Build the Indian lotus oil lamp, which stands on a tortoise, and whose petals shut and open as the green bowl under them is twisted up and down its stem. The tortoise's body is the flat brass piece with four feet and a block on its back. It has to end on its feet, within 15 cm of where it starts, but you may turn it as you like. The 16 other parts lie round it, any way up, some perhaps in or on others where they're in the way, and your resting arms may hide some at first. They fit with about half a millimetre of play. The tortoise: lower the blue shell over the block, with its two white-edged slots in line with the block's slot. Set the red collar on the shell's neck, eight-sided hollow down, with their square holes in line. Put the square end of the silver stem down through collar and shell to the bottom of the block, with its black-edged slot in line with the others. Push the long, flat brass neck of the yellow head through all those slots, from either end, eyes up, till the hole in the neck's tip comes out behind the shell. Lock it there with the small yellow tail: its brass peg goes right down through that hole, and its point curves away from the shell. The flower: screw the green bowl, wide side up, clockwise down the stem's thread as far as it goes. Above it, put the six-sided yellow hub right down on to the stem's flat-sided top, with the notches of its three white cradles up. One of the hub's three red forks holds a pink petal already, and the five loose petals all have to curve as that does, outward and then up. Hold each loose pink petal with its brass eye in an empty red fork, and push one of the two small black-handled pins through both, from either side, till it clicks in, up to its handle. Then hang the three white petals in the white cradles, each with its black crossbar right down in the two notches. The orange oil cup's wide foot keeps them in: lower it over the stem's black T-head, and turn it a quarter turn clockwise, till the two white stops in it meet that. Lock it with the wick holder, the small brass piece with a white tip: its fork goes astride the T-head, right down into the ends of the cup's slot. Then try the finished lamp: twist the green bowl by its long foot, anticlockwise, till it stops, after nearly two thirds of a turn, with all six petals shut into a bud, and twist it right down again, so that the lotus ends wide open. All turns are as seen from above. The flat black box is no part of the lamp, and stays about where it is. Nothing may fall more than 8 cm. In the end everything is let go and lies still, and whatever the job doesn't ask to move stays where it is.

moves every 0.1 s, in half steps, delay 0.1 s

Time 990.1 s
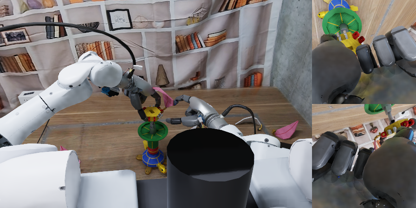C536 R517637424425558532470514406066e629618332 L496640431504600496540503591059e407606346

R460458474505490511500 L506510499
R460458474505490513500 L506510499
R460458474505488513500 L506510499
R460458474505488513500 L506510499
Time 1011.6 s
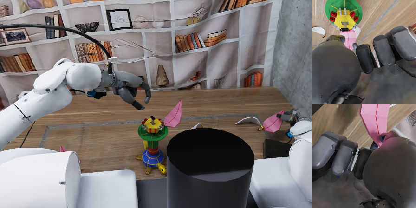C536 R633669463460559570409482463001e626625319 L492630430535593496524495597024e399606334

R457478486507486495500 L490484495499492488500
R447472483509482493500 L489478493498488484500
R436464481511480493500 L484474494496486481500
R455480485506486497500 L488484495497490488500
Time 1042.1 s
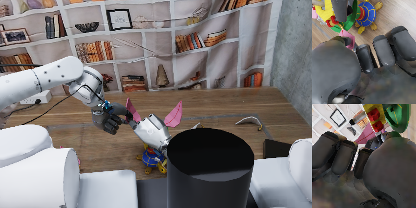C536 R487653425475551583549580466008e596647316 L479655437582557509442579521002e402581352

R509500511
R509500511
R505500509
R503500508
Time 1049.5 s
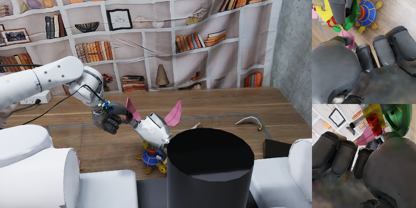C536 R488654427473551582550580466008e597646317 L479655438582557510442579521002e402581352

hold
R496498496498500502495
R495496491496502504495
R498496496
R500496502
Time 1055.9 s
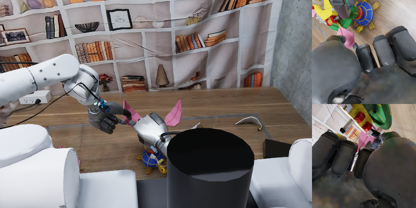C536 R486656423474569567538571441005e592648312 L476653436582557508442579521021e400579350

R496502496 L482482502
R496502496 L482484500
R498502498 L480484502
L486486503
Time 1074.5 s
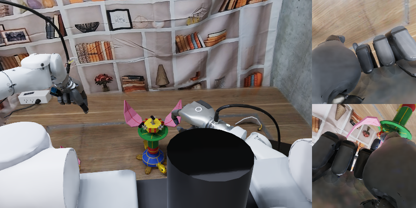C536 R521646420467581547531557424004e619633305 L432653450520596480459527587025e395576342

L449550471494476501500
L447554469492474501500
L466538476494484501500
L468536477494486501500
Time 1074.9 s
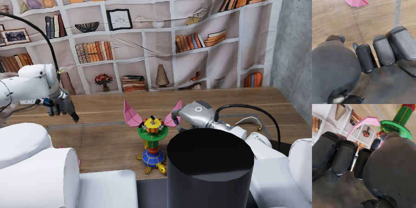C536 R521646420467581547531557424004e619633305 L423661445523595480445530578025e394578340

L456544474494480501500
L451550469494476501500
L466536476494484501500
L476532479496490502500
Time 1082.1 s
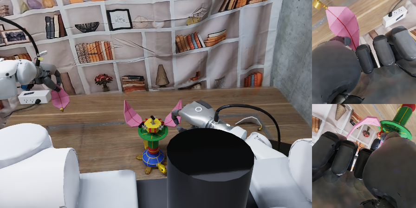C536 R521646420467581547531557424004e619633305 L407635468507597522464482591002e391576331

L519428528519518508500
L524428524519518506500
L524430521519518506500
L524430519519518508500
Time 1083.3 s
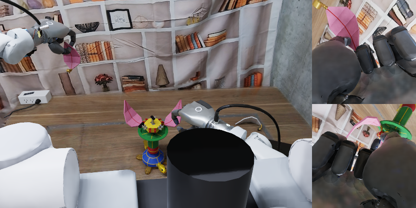C536 R521646420467581547531557424004e619633305 L425597476507584554507445583002e390573331

L545444494515520508500
L547440491517520508500
L543446490517518508500
L548450485515520510500
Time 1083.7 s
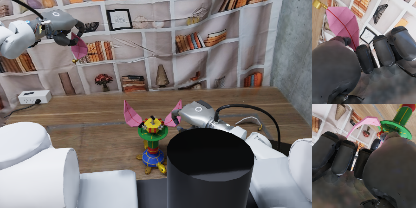C536 R521646420467581547531557424004e619633305 L434587474510578562522438575002e390572331

L552448481517522510500
L548450483515520508500
L550456479515522510500
L555456473517524512500
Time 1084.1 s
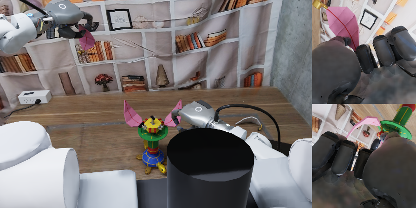C536 R521646420467581547531557424004e619633305 L443579471514572568536432564002e391570332

L547460477513520509500
L547464473513520509500
L556464465515524512500
L547468471513520509500
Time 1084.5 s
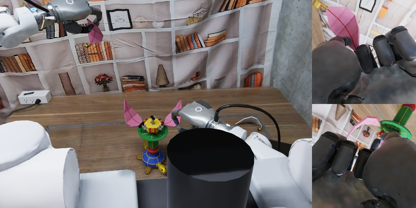C536 R521646420467581547531557424004e619633305 L453573465519566572551430551002e391569332

L548472467513520509500e501504506
L554476459515524514500e501504506
L550480465511520511500
R500470502500498500519 L541486470509518509500
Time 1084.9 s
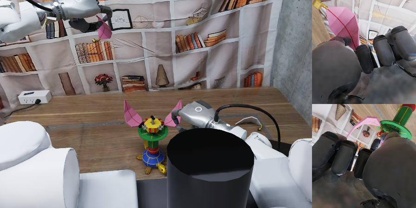C536 R521646420467581547531557424004e620632305 L462568458524562575563432536002e391568333

R500440502498494500519 L542488466511520511500
R501418506502490498509 L546488462511520511500
R503444506504494498500 L533488475507512507500
R503444506504494498500 L531492473507514509500
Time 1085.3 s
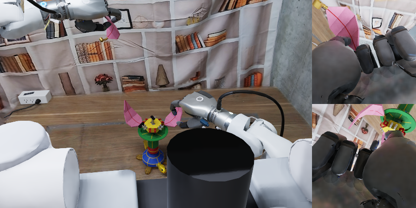C536 R521636420464582545534556424021e622631310 L470567452528559576572435524002e391568334

R500438502500492500500 L536496465509518513500
R501418508502490500500 L544496458511522513500
R501448506502494498500 L529494473507514507500
R505446509504494498500 L527500475505512509500
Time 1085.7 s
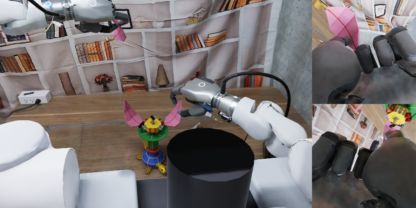C536 R520624420462582542538555426021e624628316 L476567446532557576579440511002e392567335

R500438502500490500500 L531504467507516513500
R505420511502488498500 L543504456509522515500e505506515
R505450511502492498500 L527500473505514509500e505508511
R507450513502494498500 L525504474505512509500
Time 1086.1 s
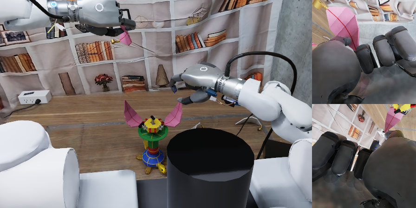C536 R520612420458583538543555429021e626624324 L482568440535556575585447500002e392566336

R501442506498488500500 L527514469507516513500
R505422513502486500500 L536516459506520517500
R507450513502492498500 L525506474505512511500
R505452513502490498500 L523506474505512511500
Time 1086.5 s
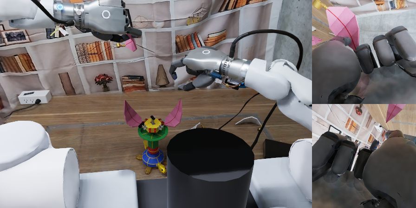C536 R520601421455583534549554432021e628619333 L486572434537557574589456490002e393566338

R499440506498484500500 L523518468507516515500
R501430512500484500500 L530520461506520517500
R501430514500478498500 L530526461506520521500
R502430516498472498500 L528530461506520525500
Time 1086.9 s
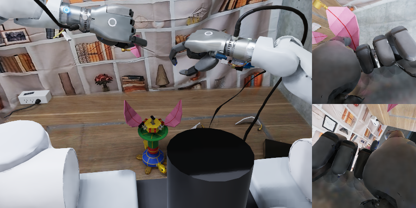C536 R519589421451583527558554438021e628612343 L490576428538558572592467479002e394565340

R506442521498480500500 L523526468504516519500
R502456520496476500500 L523534468504516522500e512500523
R497464514494468499500 L522550464505518529500
R500476518498482500500 L521530470502514518500
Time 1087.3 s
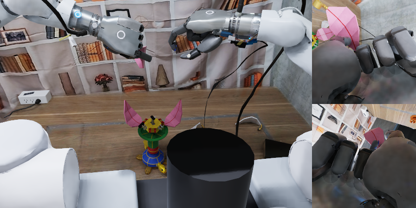C536 R519577422447584514569552450021e625603356 L494584422535562570593484468002e396564344

R500500518498482500500 L514528477500512518500
R497512510496474500500 L512534481502512524500
R498512516494478499500 L516532478502512520500
R499518514496486500500 L514522483502510516500
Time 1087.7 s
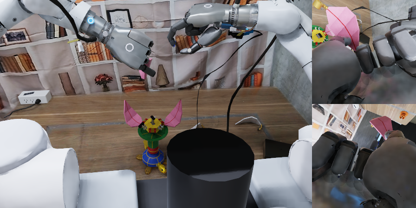C536 R519576424446584504577552462021e619600366 L496591418531566569592499460002e399562348

R499524510498490500500 L509518489501506514500
R499526506498492500500 L509516491499504512500
R497520506498494500500 L507512495499504510500
R498518504498494500500 L507512495501504508500e506476503
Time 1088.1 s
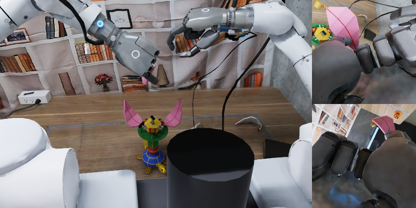C536 R518580425445584499579551467021e615599370 L498595416527568568590508456002e401560352

R498518504498494500500 L507510495501504508500e504474500
R500518504498494498500 L503510494499502508500
R500516504498494500500 L505510494499502508500
R500510504 L504508496
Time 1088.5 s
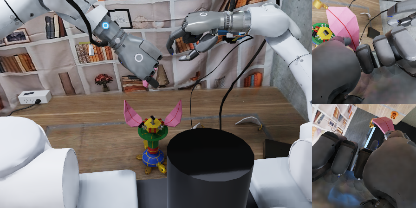C536 R518583426446584496581551471021e613599372 L499597416524569568588513455002e403557353

R500506502 L502502498
Le498490496
Le498490496
hold
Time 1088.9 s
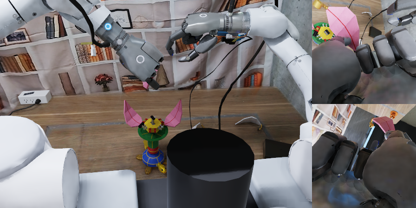C536 R518584426446584495581551471021e612600373 L499598416523570568588515455002e403556353

hold
hold
R496512500 L510510497499502506500
R492518499 L514518499501502512500
R490520499 L516518498501502512500
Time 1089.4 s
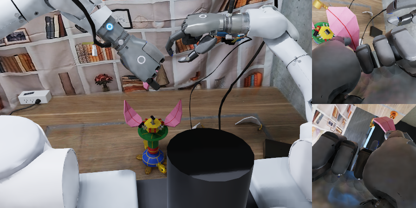C536 R517585426446584495581551471021e612600373 L500599415522570568587517454002e404555354

R492514499 L512514499501502510500
R494512499 L510512501501502508500e515472508
R494512499 L510512501501502508500e516468506
R494512499500498500500 L508512503501500510500
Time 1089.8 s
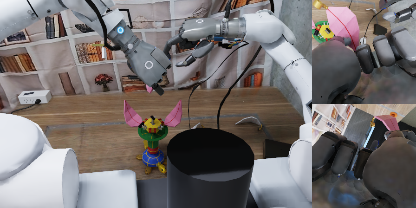C536 R516588426446584495581551471021e611602373 L502602415518571568585523453002e408552357

R494510497 L508512501499500510500
R498508500 L506508501
R500504500 L502504502e502484496
Le499484492
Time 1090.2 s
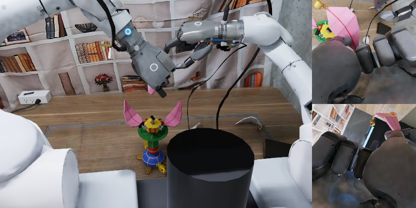C536 R515590426446584495581551472021e611602373 L504603415515573567584526452002e411549359

hold
hold
hold
hold
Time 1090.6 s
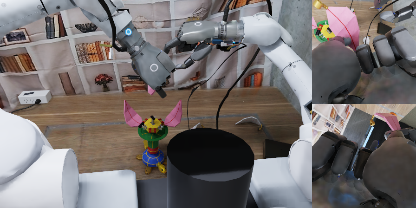C536 R515590426446584495581551472021e611603372 L504604415515573567584527452002e411547358

hold
R490520501498502500500
R478538498498504502500
R484528494
R487520493
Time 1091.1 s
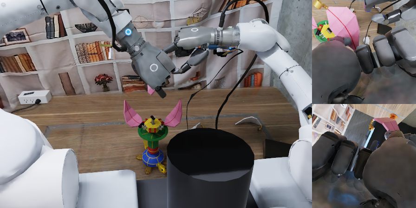C536 R513595426446584495581550470021e610606371 L504604415515573567584527453002e411547358

R486522499500502502500
R488520497
R492514497
R490508497
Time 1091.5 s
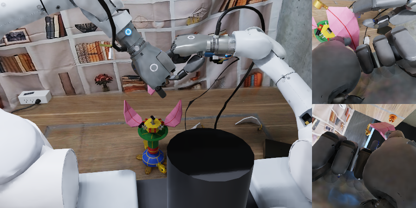C536 R510599426445583495580551469021e609609370 L504604415515573567584527453002e411547358

R488512497
R490512497
R494506497
R494506497
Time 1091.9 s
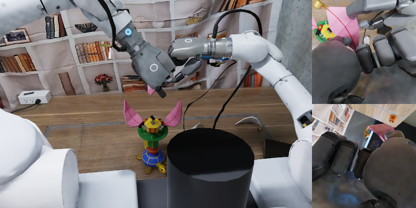C536 R509602425445583495580551469021e608611370 L504604415515573567584527453002e411547358

R492508497
R492512497
R494508497
R498502498500500500477
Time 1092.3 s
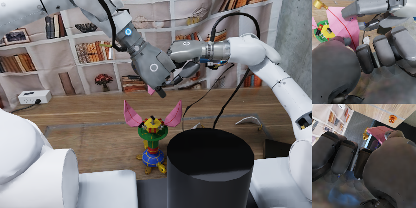C536 R507604425445583495580551469021e607612369 L504604415515573567584527453002e411547358

R500498498500500500477
hold
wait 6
L500500500502500500524
L500500500502500500524
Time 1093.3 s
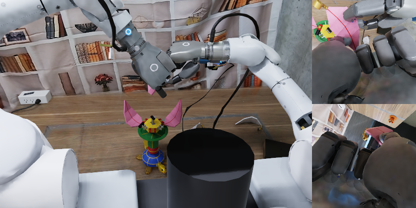C536 R507604425445583495580551469002e607612369 L504604415515572567584527453005e411547358

L497492494500500500515
L495484485
L496470478e492468479
L499462474e493462473
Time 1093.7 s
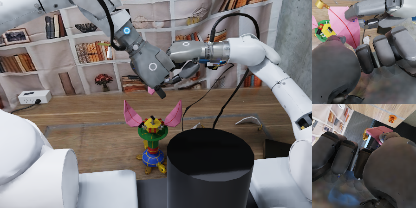C536 R507604425445583495580551469002e607612369 L503602413515573567584526453021e410546357

L491458467
L488456457
L493472471
L499486494
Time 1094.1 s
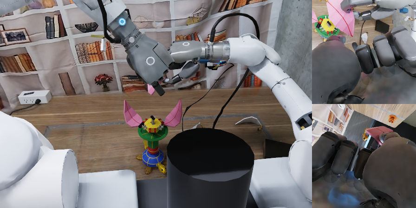C536 R507604425445583495580551469002e607612369 L502594406515573567584526453021e408540352

hold
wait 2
L492458483499502488500
L481418466496504478500
L473406467497502468500
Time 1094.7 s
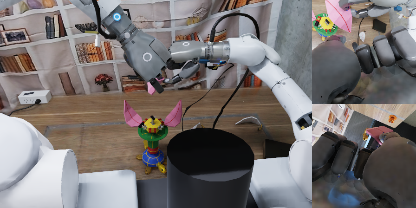C536 R507604425445583495580551469002e607612369 L500589403519573565585521451021e405540348

L469418471496498463500
L465440472494494463500
L466454475492494463500
L466470476490492463500
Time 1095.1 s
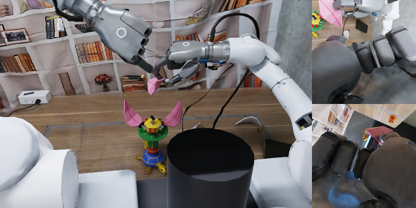C536 R507604425445583495580551469002e607612369 L494574397537568563588497452021e396546335

L466480480487490465500
L466490482487486467500
L467492485487484467500
L469498489483486472500
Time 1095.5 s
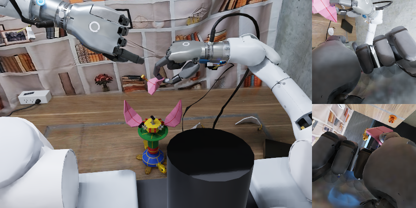C536 R507604425445583495580551469002e607612369 L488568393548562561587471460021e389555322

L481504492490490481500
L481502492494486477500e498594476
L471510489489478471500e501610448
L460516482482470462500e502652442
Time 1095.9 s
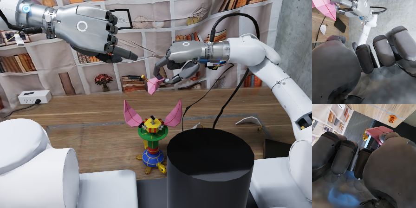C536 R507604425445583495580551469002e607612369 L485568392552561560585460467021e388563318

L450524477474464455500e506690438
L439526472471456449500e512712421
L416532471466448442500e517720387
L396540475462438442500e523714356
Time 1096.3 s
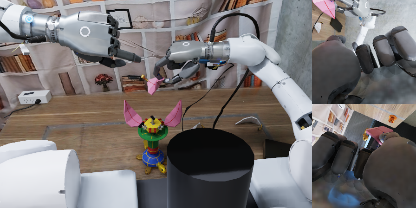C536 R507604425445583495580551469002e607612369 L487570391555559559583451473021e389576319

L379552480456432441500e529702328
L369566485451428445500e537680309
L368580489449426451500e544654299
L374590491448428459500e550626302
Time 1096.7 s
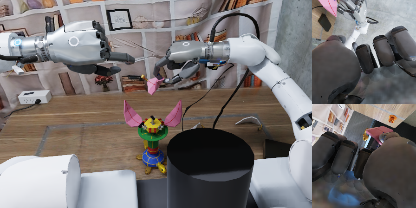C536 R507604425445583495580551469002e607612369 L482572390557555561573432494021e391597309

L388598495449434467500e553594316
L412596495454446473500e552564344
L446584495466462482500
L470566497473472485500
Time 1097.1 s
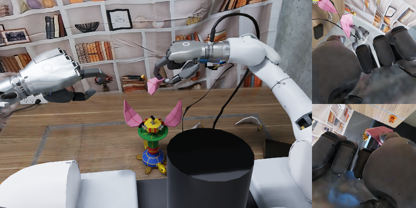C536 R507604425445583495580551469002e607612369 L464588390545562564552423538021e400614282

L474564501473474485500
L474566503473472487500
L476570504473474489500
L480570502475476489500
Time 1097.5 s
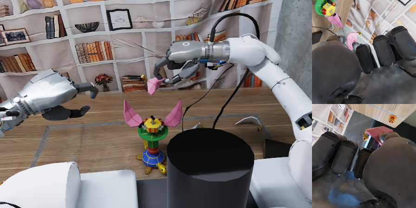C536 R507604425445583495580551469002e607612369 L458601391539570560536429560021e407618269

L488550501483484492500
L488552501483484492500
L481562506479480492500
L486550503482484494500
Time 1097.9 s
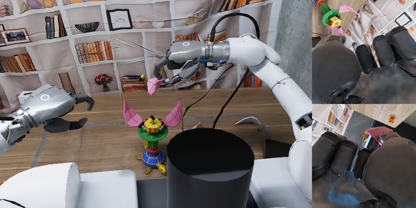C536 R507604425445583495580551469002e607612369 L454612392535576555523436574021e412619262

L490550503482486494500
L483562506479482494500
L485556505481484494500
L489554505482484494500
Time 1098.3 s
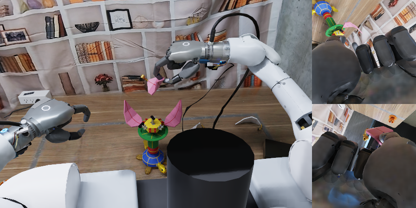C536 R507604425445583495580551469002e607612369 L450623394531582549511446584021e415619258

L485564509481482494500
L487560507481484494500
L489560507481484494500
L487566509480484496500
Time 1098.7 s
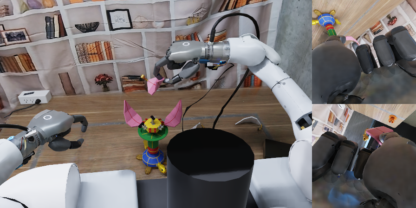C536 R507604425445583495580551469002e607612369 L447635396528587541499457590021e417620257

L489564509480484496500
L489562511482484494500e513522513
L487566513482486494500e512524517
L486570515481484494500
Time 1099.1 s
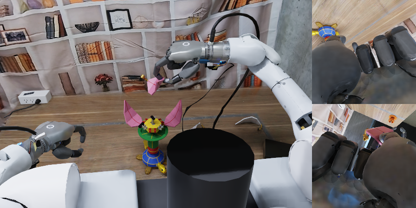C536 R507604425445583495580551469002e607612369 L443648397526591532487470595021e419623258

L493542509488490497500
L497542508490492497500
L489558511486488499500
L487572513482486498500
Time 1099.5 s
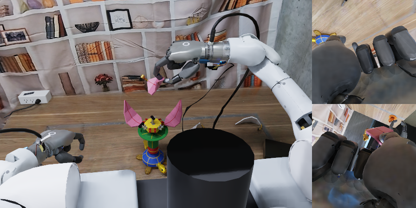C536 R507604425445583495580551469002e607612369 L441659399525593526478479595021e420626261

L495544510488492497500
L497544510490494497500
L490558515488490499500
L491568513486490499500
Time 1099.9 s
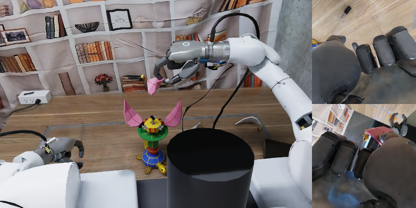C536 R507604425445583495580551469002e607612369 L438670402524595519471488595021e420629265

L497544510490494497500
L497536510492494497500
L493534511494494499500
L495534508494496499500
